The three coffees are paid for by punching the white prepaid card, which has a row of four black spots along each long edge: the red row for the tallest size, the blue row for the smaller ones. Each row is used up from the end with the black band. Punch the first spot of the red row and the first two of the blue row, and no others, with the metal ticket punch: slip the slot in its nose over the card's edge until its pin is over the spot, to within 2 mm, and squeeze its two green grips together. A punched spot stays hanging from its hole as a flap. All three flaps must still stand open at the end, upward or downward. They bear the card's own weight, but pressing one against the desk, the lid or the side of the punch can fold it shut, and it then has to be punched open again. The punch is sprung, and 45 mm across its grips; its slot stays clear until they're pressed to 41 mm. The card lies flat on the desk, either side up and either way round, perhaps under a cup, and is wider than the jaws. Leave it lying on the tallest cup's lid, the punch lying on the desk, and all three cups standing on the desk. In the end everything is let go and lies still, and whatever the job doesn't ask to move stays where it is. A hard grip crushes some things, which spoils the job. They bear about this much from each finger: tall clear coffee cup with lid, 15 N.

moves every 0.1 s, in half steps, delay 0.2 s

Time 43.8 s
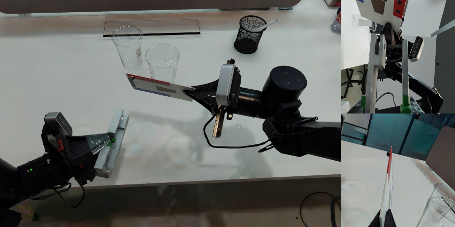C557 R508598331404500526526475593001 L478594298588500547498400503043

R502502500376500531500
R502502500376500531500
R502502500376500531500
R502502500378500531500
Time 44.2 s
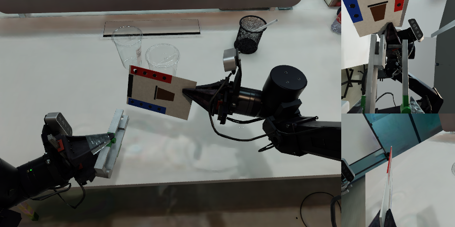C557 R508597331404501527524551583001 L478594298588500547498400504043

R502502502378500531500
R502502502378500531500
R506500530421494518500
R513500559466486508500
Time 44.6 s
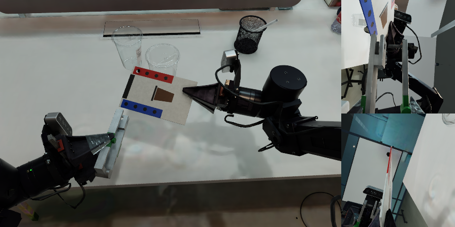C557 R508598332404502526509597523001 L478594298588500547498400504043

R516504567490484501500
R512506541494488500500
R503504512496492500500 L511500517500502500500
L518500529500504500500
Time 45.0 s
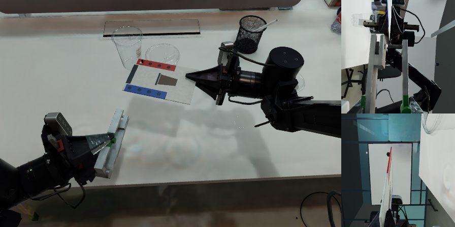C557 R510598343402502518502600499001 L478594298588500547498400504043

L520494531
L513490517
L509492515
L509492517504502500500
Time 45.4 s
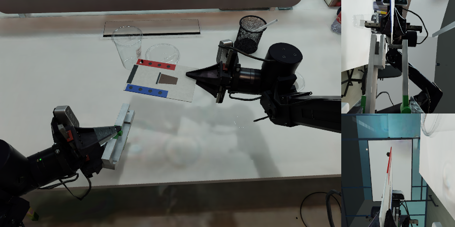C557 R510598343401502516502600498001 L480595303589501546499400506043

L511492517
L511492515
L509494515504502500500
L509492515
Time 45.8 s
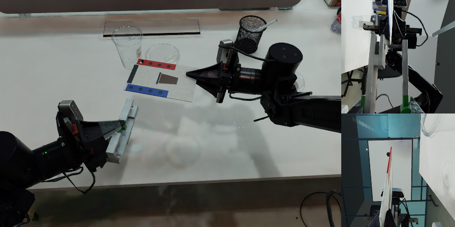C557 R510598343401502516502600498001 L482595305589501545499400506043

L509492513
L506494508
L504494504
L502494502
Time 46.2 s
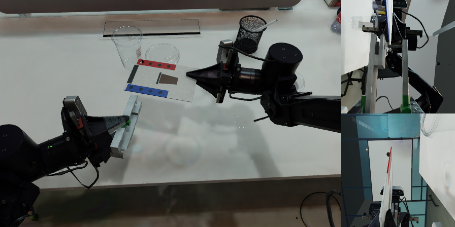C557 R510598343401502516502600498001 L483595308589502545499400506043

L502492502
L502492502
L502494500
L500496500
hold
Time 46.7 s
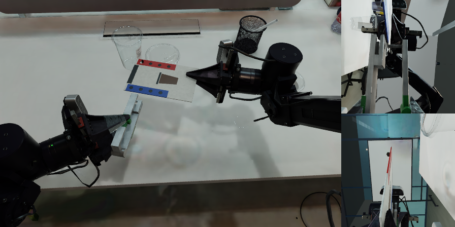C557 R510598343401502516502600498001 L484595308590501545499400505043

hold
hold
L502498506500502502500
L503498512
L503502514498502504500
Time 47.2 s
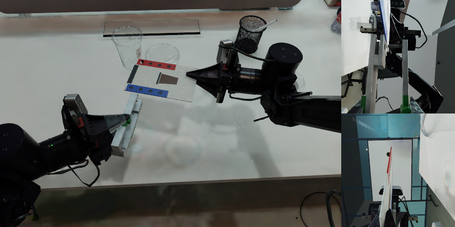C557 R510598343401502516502600498001 L484594309590500544499400503043

L503506512
L503504512498504504500
L502504508
L502504502
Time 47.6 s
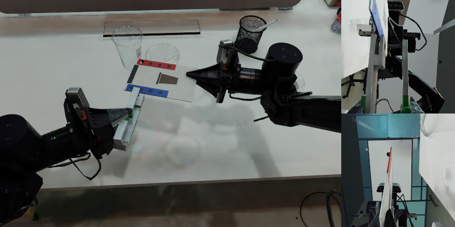C557 R510598343401502516502600498001 L485594311590502543501400503043

L500506498
L500504498
L500504498
L500504498
hold
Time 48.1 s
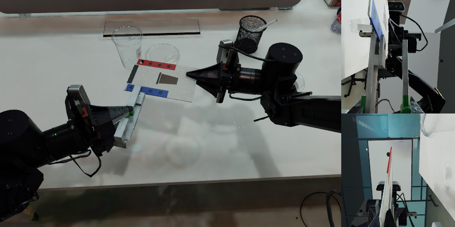C557 R510598343401502516502600498001 L485594312590503543501400503043

hold
hold
hold
L500500502
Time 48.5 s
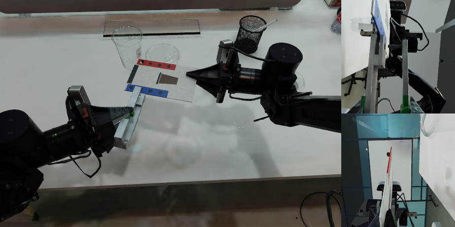C557 R510598343401502516502600498001 L485594312591503542501400504043

L500500504
L500500506
L500500506
L502500506
L502500506
L501500510
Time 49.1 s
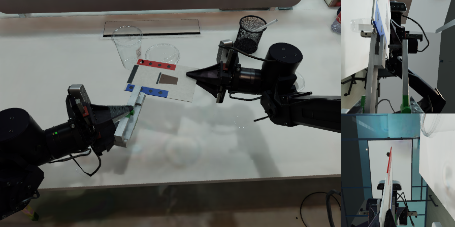C557 R510598343401502516502600498001 L485594313591503542502400504043

L503500512
L503498514
L503498514
L503498512
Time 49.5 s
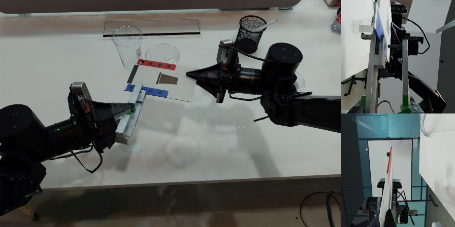C557 R510598343401502516502600498001 L485594315591503542502400504043

L502498508
L500498504
hold
hold
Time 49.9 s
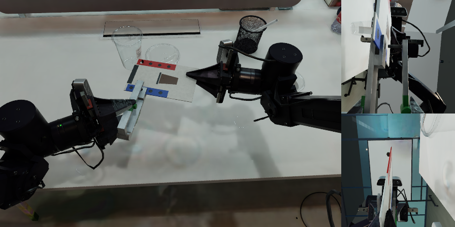C557 R510598343401502516502600498001 L486595316591503542502400505043

hold
hold
hold
hold
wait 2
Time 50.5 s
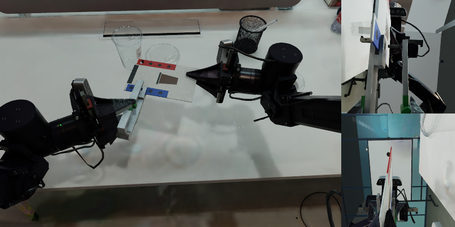C557 R510598343401502516502600498001 L486594317591503542502400504043

L500500502
L500500504
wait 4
L502502500496498502490
L502504500492498504490
L500504502488498503489
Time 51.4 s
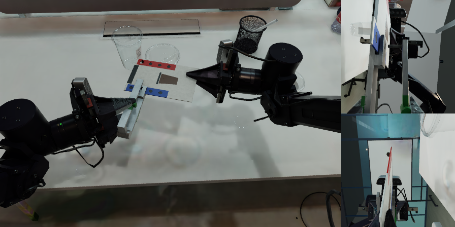C557 R510598343401502516502600498001 L485594317590503542502400504042

L498502502488500503491
L500504500492500502487
L500502500496500502488
L500500500500500500490
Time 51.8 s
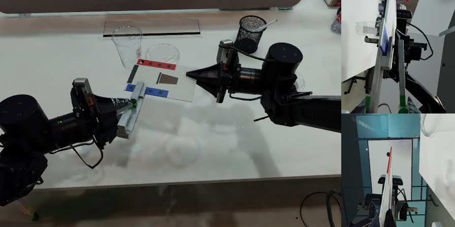C557 R510598343401502516502600498001 L485595318590508543503401511037

L500500498500500500490
L500500498500500500490
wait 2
L500498498502500500508
L500496498506500498500
L500494500512500499514
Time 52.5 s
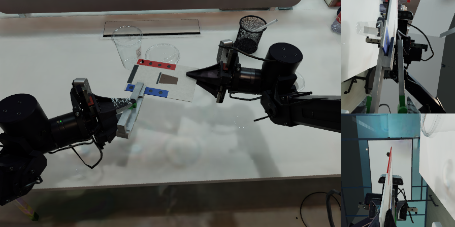C557 R510598343401502516502600498001 L485595318590508543503401511037

L500494500514500497500
L500502500508498498494
L500504500502500500489
L500502502500500500493
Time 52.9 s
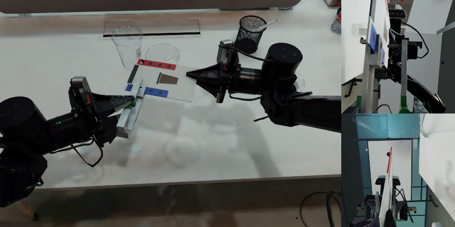C557 R510598343401502517502600498001 L485594317590504543502400504048

hold
hold
hold
L500500496500498500506
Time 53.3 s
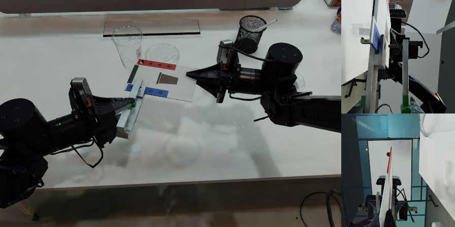C557 R510598343401502517502600498001 L485594317590504543502400504043

L499500488
L497500482
L497500482
L499500488
L498500494
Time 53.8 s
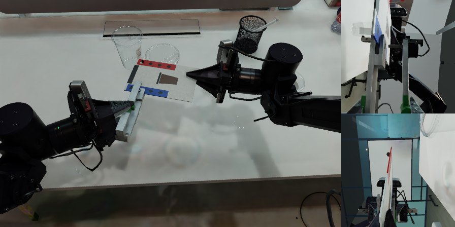C557 R510598343401502517502600498001 L485594315590504544502400504043

L494500500
L488500501
L482500503
L478502503
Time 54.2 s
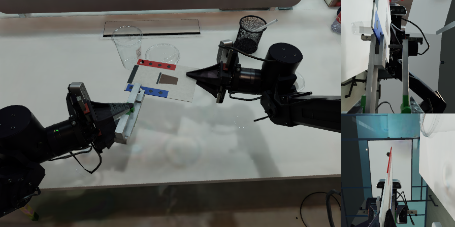C557 R510598343401502517502600498001 L484594314590504544502400504043

L480502501
L484500499
L492502498
L500502504
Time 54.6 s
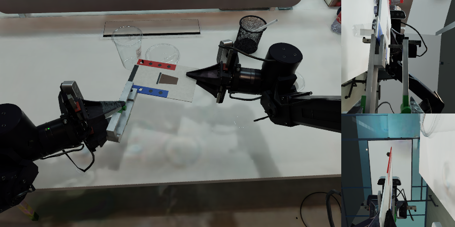C557 R510598343401502517502600498001 L480594315590503544502400504043

L503500510
L503502510
L503502510
L503500512
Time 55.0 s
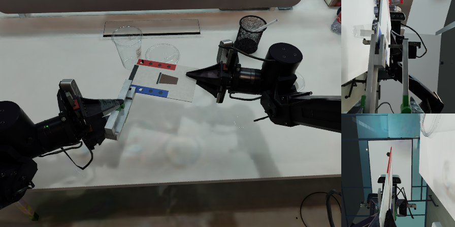C557 R510598343401502516502600498001 L480594317590503544502400504043

L502500508
hold
hold
hold
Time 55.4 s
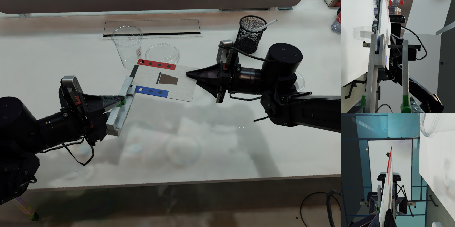C557 R510598343401502516502600498001 L480594319590503544502400504043

L502502498496500500490
L502506498490500501490
L502504500488500501489
L500502500488500501491
L500502500492500502487
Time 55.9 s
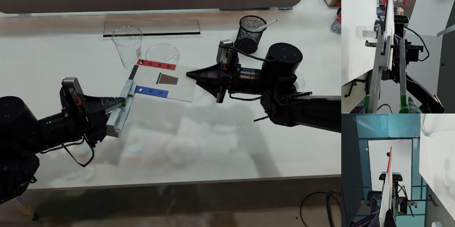C557 R510598343401502516502600498001 L480595319590506544502400508040

L500500500496500502488
L500498498498500500489
L500500498498500500490
L500500498500500500490
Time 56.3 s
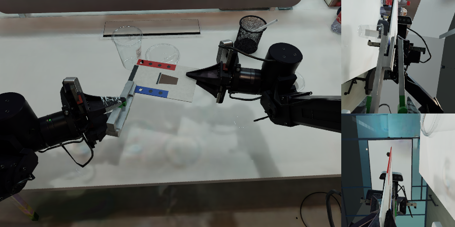C557 R510598343401502516502600498001 L480595319590508543503401512037

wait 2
L500498498504500498508
L500496500506500498500
L500494500512500497514
L500494500514500497496
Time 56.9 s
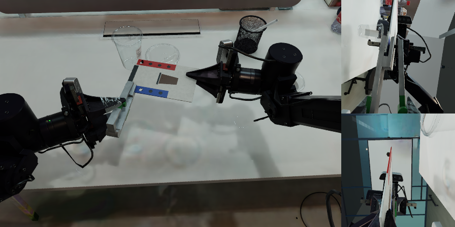C557 R510598343401502516502600498001 L480595318590507544503401511039

L500500500508500498494
hold
hold
hold
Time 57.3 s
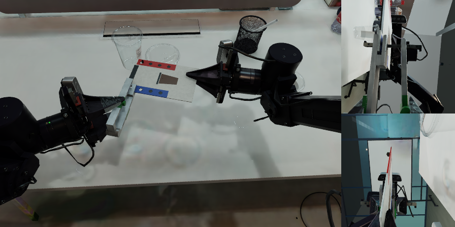C557 R510598343401502516502600498001 L480594318590504544502400505042

hold
hold
hold
hold
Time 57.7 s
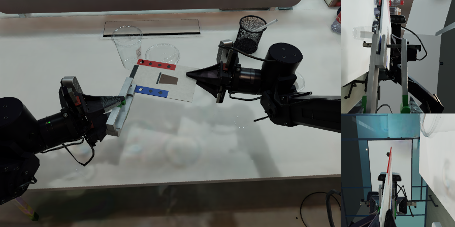C557 R510598343401502517502600498001 L480594319590503544502400504042

hold
L498500494
L497502488500502502500
L495500482
L497500478
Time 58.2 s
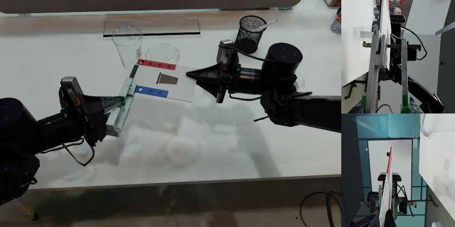C557 R510598343401502516502600498001 L480594318590503544502400504042

L497502474498502500507
L495502474
L494502468
L490502461
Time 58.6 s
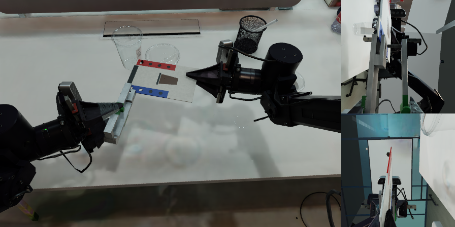C557 R510598343401502516502600498001 L480594314590503543502400503043

L472516490501500516500
L457530524502500532500
L448540539504500542500
L448544535504504542500
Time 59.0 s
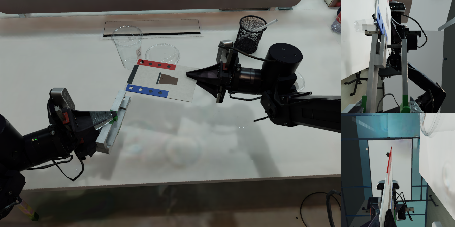C557 R510598343401502516502600498001 L476594311590507543508400500043

R502500504500508500500 L448546531504504542500
R501502510502516500500 L446546529504504542500
R501500514502520500500 L448544529506504544500
R499498514504518500500 L448544531504504544500
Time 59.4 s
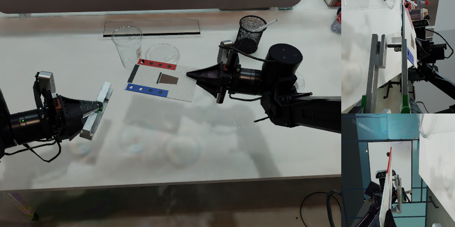C557 R511599343402503519502600497001 L465600320585528545534406494043

R499498514504518500500 L450542533504504542500
R501498514502520500500 L452544535504504542500
R501498514502520500500 L458546538504504542500
R501496516504520500500 L462546540506504540500
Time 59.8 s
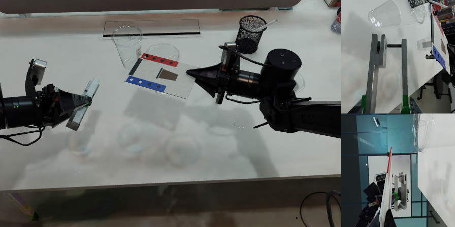C557 R511600346406504533503600497001 L454608330573550547561422488043

R501498514504518500500 L466548544506502540500
R501498514504518502500 L467548548504502540500
R500496508504512502500 L478532527501500526500
R500494508502512502500 L483534525501502526500
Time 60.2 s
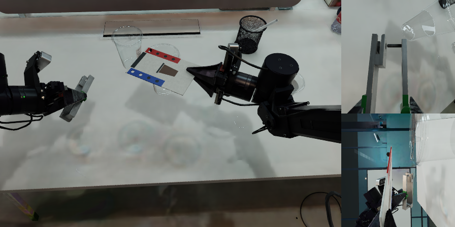C557 R511600349410504544503600498001 L446617340558565550580442483043

R501496510502516500500 L480538539504502532500
R502496508502512500500 L484532529501502524500
R501496510502512502500 L482532533503500526500
R501498512502516502500 L478536543504502532500
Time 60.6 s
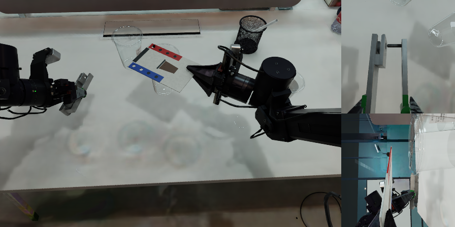C557 R511601351414504551503600498001 L443622346547572551588456481043

R500496508502512502500 L482530531503500524500
R500496508502512502500 L480530531503500526500
R501496510502514502500 L476534545506500532500
R502496508502512502500 L482530533503502526500
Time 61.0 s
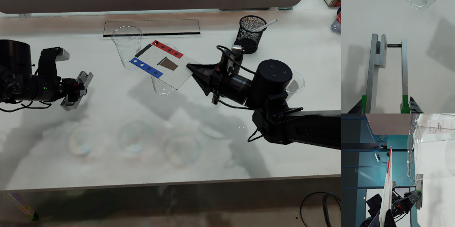C557 R512601353419504559503600498001 L439628355534577554594474479043

R502496508502512502500 L480532529503500524500
R502496508502512502500 L480532533505500524500
R500494508502512502500 L480536531503500526500
R500496508502512502500 L487532519501500518500
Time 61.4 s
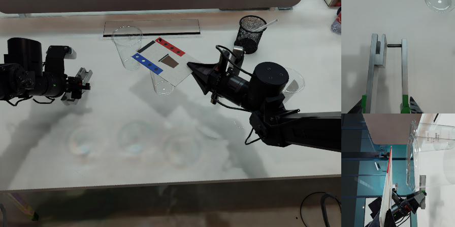C557 R512602355424504564503600498001 L435634362522579557597489478043

R502496508502512502500 L491528510501500510500
R502496506502510502500 L494526506500500506500
R502496504502508500500 L496524500
R500496504502508500500 L498522496
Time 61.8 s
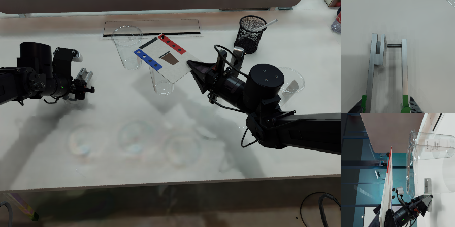C557 R512602356429504570504600498001 L433640366514579559597500477043

R500498504502508502500 L498520494
R500498504502508502500 L500520494
R500496504502508502500 L500522492
R500498506502508502500 L498522494
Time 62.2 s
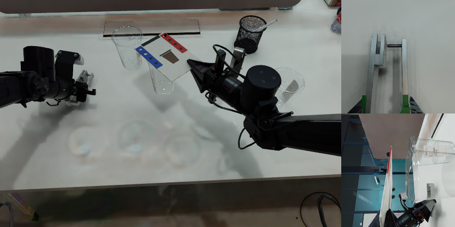C557 R512602357432504574504600498001 L433643367514579560597501477043

L498516492
L498510492
L498506494
L498506494
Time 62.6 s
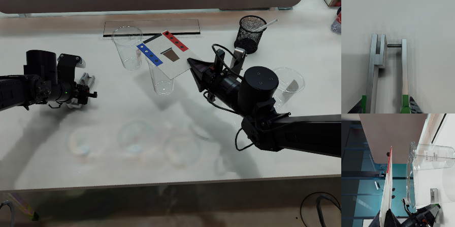C557 R513602358436504576504600498001 L433646367514579559597501477043

L498506492
L498506492
L498504494
L500502496
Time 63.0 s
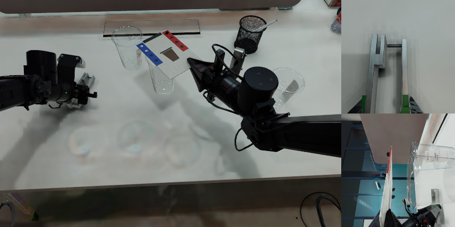C557 R513601358435503576503600499001 L433646366513580559597501477043

L500502496
hold
hold
hold
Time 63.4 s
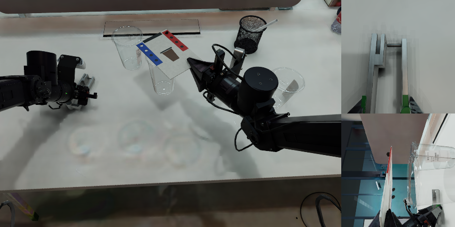C557 R513601358435503576503600499001 L433646366513580558597501477043

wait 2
R491510512
R485518521
R483520523
R485514519
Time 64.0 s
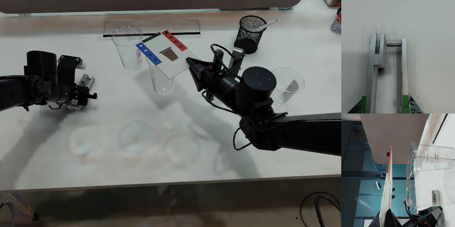C557 R511604360435503576503600498001 L433646366513580558597501477043

R489508515
R491506512
R496506508
R498508504
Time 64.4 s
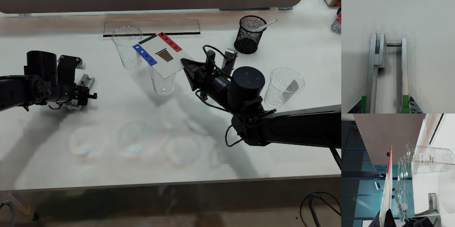C557 R509607363435503576503600498001 L433646366513580558597501477043

R498512504
R498512504
R498506502
hold
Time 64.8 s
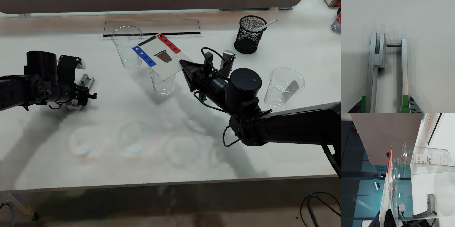C557 R508609364435503576503600499001 L433646366513580558597501477043

hold
hold
hold
R500502500500500498526 L500500500500500500524
R500502500498500498526 L500500500500500500524
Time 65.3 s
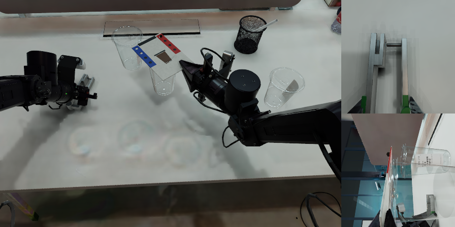C557 R508609364435502576503600499001 L432646366513580558597501477043

R500502500498500498518 L500500500500500500513
hold
R502496500
R502496500
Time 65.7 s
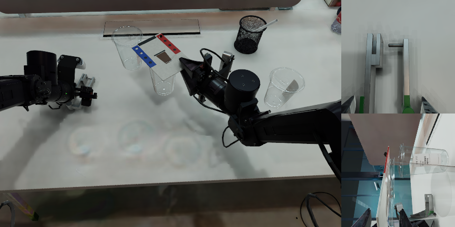C557 R508610364435504576503600498026 L432646366513580558597501477066

hold
R515496485 L498472492
R528498469 L497442484
R523498475 L497450486
R526488473 L497456486
